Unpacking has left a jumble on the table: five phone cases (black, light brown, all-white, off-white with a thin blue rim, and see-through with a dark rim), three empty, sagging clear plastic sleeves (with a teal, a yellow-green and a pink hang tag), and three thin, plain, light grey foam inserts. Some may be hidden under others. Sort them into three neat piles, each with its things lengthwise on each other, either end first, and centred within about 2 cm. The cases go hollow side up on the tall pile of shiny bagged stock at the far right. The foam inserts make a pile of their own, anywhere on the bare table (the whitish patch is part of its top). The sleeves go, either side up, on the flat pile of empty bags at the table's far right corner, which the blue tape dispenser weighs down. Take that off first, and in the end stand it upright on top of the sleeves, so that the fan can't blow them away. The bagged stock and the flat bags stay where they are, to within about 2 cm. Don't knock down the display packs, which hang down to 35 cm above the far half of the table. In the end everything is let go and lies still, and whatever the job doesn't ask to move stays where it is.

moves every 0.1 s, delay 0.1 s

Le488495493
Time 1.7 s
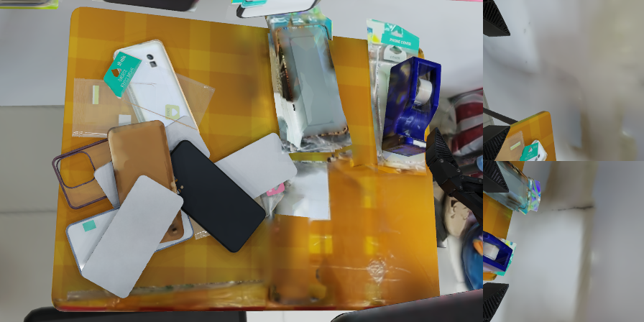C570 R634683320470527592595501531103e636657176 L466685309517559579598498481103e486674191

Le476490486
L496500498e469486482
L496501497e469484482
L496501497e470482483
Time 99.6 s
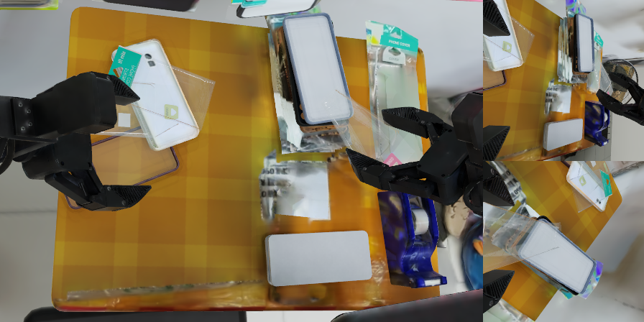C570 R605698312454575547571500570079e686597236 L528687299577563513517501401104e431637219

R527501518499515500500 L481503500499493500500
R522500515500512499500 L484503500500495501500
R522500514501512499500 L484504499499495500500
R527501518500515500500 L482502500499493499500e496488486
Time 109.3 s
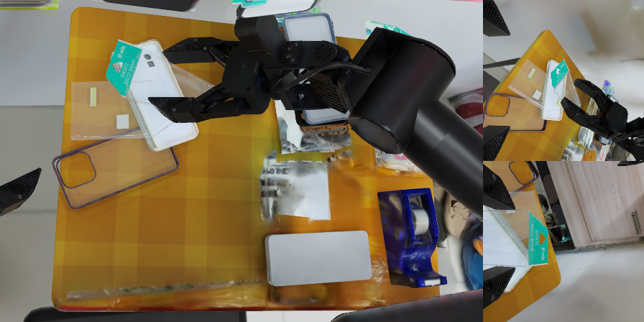C570 R531708329423563513527513595072e643654267 L490691302562562549562500422104e435633188

R502499502e499503497
hold
hold
R499498500
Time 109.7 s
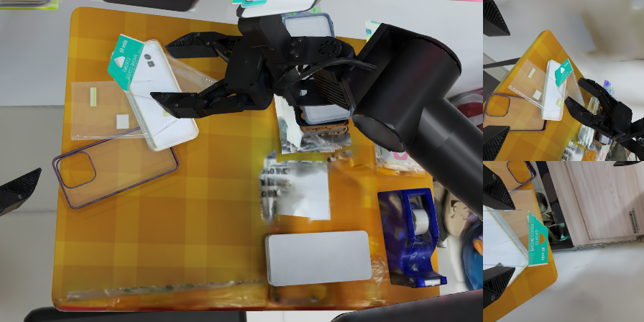C570 R531707330424563513527513595072e643654267 L490691302562562549562500422104e435633188

hold
hold
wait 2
R508492494500504500500
R516484487500508499500
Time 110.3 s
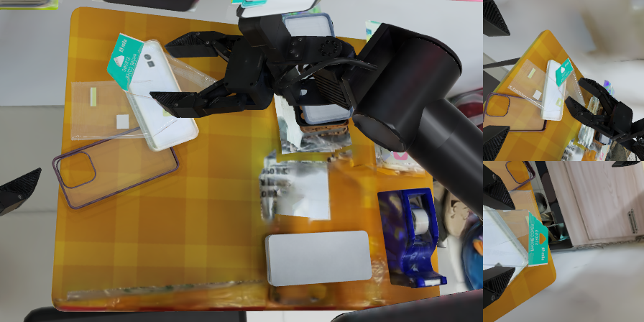C570 R532706330423563514528513595072e645654266 L490691302562562549562500422104e435633188

R529477481501512498500
R537473478501515499500
R539479482501514499500
R538488488501513499500
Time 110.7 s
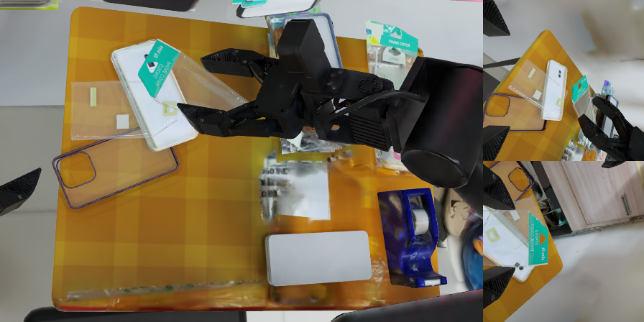C570 R543696323428564528545511589072e654655256 L490691302562562549562500422104e435633188

R536491491501512498500
R537495494500511498500
R538497498500511499500e518496470
R539500500501511499500e517495469
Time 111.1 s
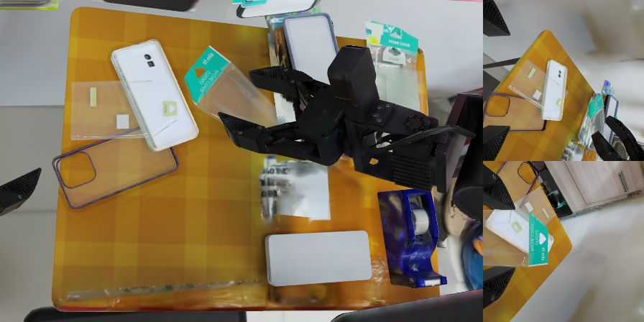C570 R557692320435564540559509580072e663653245 L490691302562562549562500422104e435633188

R538502499500511499500
R539503500500511498500
R539503501500510498500
R538502500500510499500
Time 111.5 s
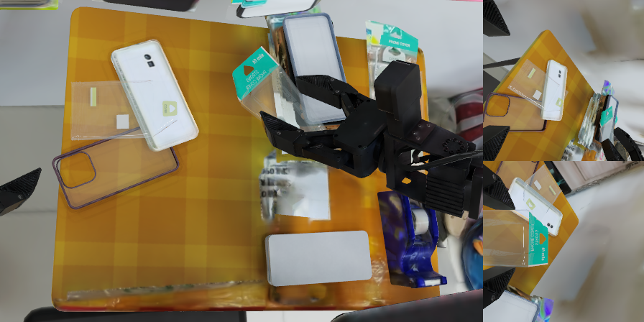C570 R572692320443565551571508570072e669650233 L490691302562562549562500422104e435633188

R539503501500511499500
R539503500500511498500
R539503500500510498500
R539503500500510498500
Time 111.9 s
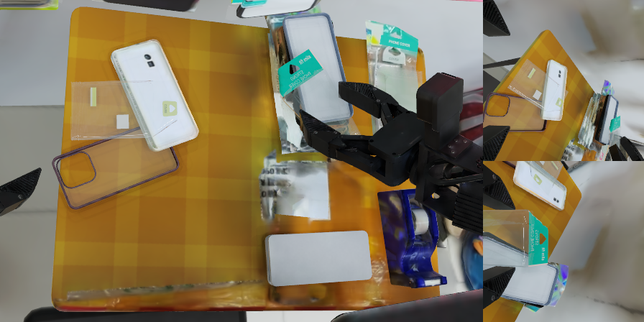C570 R587692321452565559581506559072e674644223 L490691302562562549562500422104e435633188

R539504500500511498500e503494472
R538503500500511499500e500497472
R538502501500511499500
R539502501500511499500
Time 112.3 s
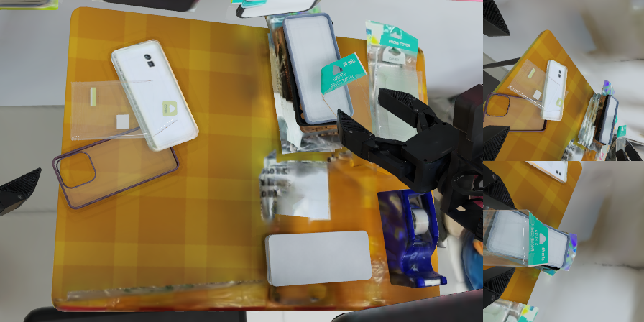C570 R602692321462565566588504546072e676641213 L490691302562562549562500422104e435633188

R537505503500511499500
R537508505500512499500
R537509507500512499500
R532515510501512499500
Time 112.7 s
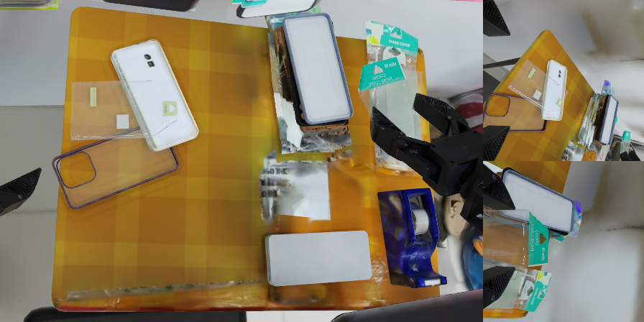C570 R616694323474565571595503532072e674641205 L490691302562562549562500422104e435633188

R529522514501512498500
R523525514500511499500
R519525517500511500500
R515526518500510500500
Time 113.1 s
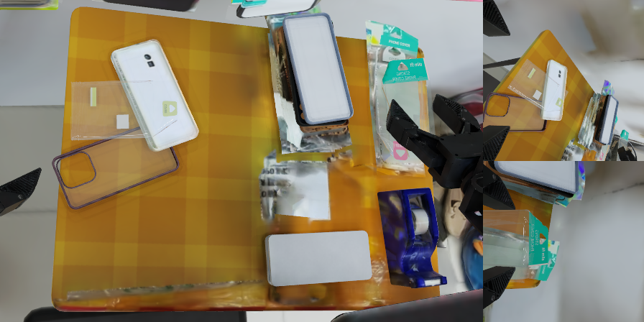C570 R628702328488565575599500516072e671645204 L490691302562562549562500422104e435633188

R511524516500509500500
R507516512501506500500e487516506
R503515507500503500500
R502515504
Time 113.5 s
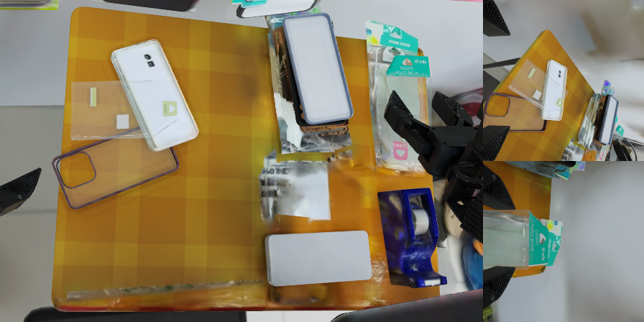C570 R633710333496564576600500505072e666652206 L490691302562562549562500422104e435633188

R501514503500501500500
R501512502
R500511502500501500500
R501509502
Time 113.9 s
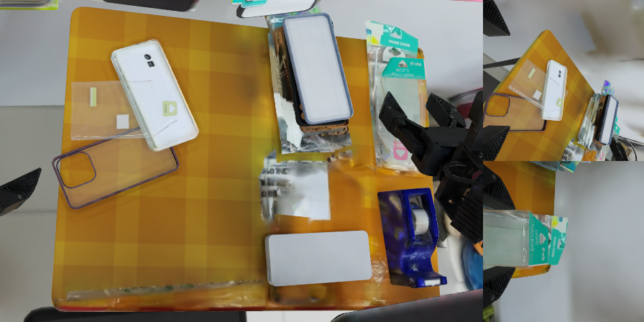C570 R633715334497564577600500504072e664654207 L490691302562562549562500422104e435633188

R500508502
R500507501500501500500
R500506501
R499505501
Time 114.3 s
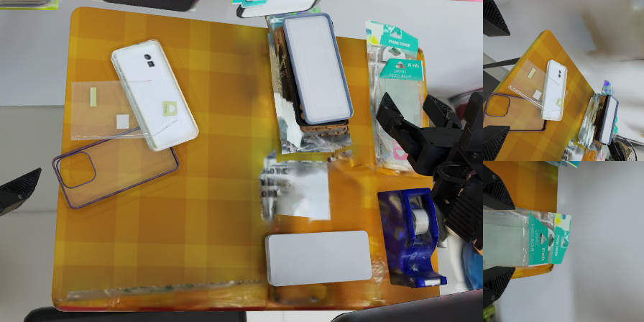C570 R634718335498564577600499503072e663655207 L490691302562562549562500422104e435633188

R500503501500500500531
R499501500500500500531
R500500500500500500525
R500501500500500500510
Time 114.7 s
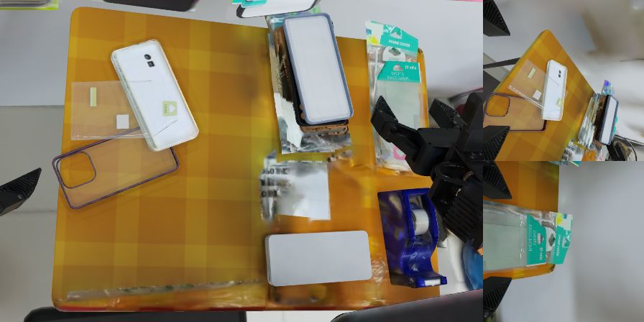C570 R634719335499564577600499502097e663656207 L490691302562562549562500422104e435633188

hold
hold
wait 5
R500494500 L507504505501504499500
R500489499 L514509510501509498500
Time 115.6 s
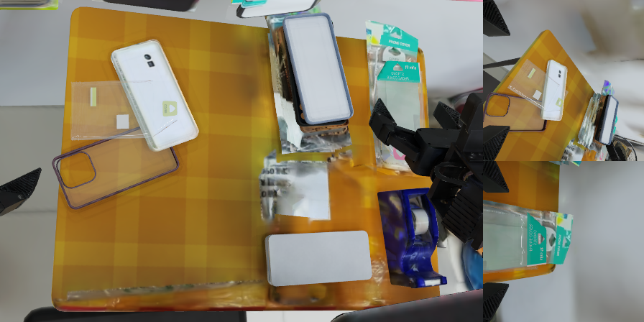C570 R634719335498564577600500502103e663656207 L491691302562561549562500421104e434633190

R501485499 L521515515500514497500
R502486498 L524517519501517497500
R501491499 L515510515501512498500
R502489497 L514509517502512498500
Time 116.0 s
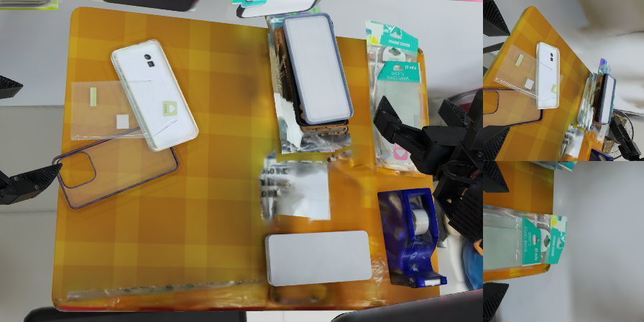C570 R633714334498564577600500502103e664654207 L499698306573558536546497411104e431634204

R501487494 L521512520502515497500
R502489496 L517508518502510497500
R502490495 L518501522504509497500
R502490494 L518508517502511497500
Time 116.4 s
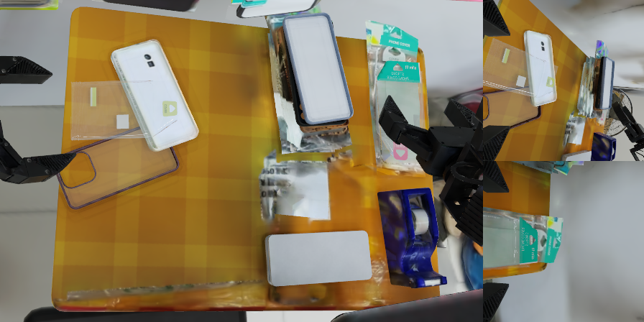C570 R633710333498564577600500502103e665653206 L505703311580555524530497405104e434643215

R502489495 L520509517501511496500
R501494497 L511502514502506498500
R501497499 L509501511502505498500
L509504508501506499500
